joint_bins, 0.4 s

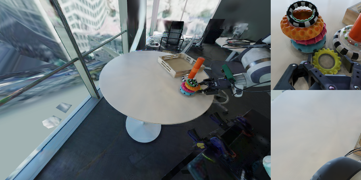R joints -17 23 -13 -143 102 125 20, 472 -102 15, 63 52 -58, 64 -77 0, 75. Camera 279 510 466, 60 -34 -72, -47 -88 2

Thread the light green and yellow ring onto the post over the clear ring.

129 126 128 127 128 129 129 144
